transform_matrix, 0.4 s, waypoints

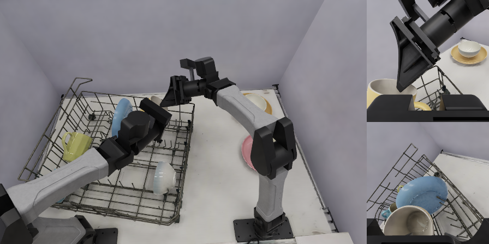R 406 14 226, 20 91 -37, 61 -41 -68, 50. L 324 24 222, 79 -52 -34, -59 -78 -18, 6. Camera -105 -21 844, 57 -3 -82, -6 -100 0
right matrix: 0.763 0.613 0.205 0.406 0.087 -0.411 0.908 0.014 0.640 -0.675 -0.367 0.226; gripper: 0.050
left matrix: 0.168 -0.593 0.787 0.324 -0.345 -0.784 -0.517 0.024 0.924 -0.185 -0.336 0.222; gripper: 0.006

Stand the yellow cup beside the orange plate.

right matrix: 0.765 0.601 0.232 0.414 0.067 -0.433 0.899 0.027 0.641 -0.672 -0.372 0.218
left matrix: 0.169 -0.593 0.787 0.324 -0.344 -0.784 -0.517 0.024 0.924 -0.183 -0.337 0.222; gripper: 0.000
